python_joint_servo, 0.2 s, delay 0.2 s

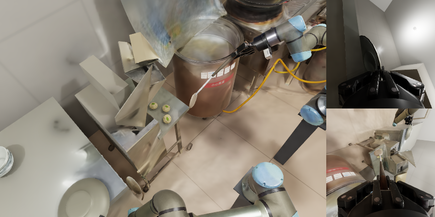R joints 84 -111 130 -154 -53 -328, 465 -56 1053, 61 54 -57, 9 67 73, 24. L joints 146 -5 60 -279 -116 67, 399 937 822, 72 30 62, -58 -23 78, 6. Camera 3 750 1899, 48 -31 -82, -68 -73 -12
right.servo_j([1.468, -1.937, 2.275, -2.684, -0.932, -5.719])
right.gripper.move(0.024)
left.servo_j([2.556, -0.086, 1.049, -4.878, -2.033, 1.170])
left.gripper.move(0.006)

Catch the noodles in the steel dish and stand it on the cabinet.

right.gripper.move(0.000)
left.servo_j([2.564, -0.520, 1.769, -4.814, -1.986, 1.402])
left.gripper.move(0.000)
